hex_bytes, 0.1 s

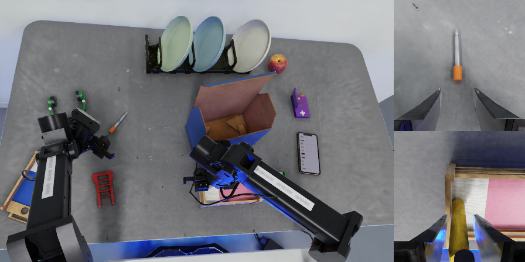R 170 754 137, -1 100 -1, 100 1 10, 29. L -152 804 284, 33 77 54, 85 1 -53, 35. Camera 860, 16 92 36, 99 -17 0

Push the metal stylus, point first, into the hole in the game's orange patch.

7FB8017E6800800800ABE8008008008008008009AD
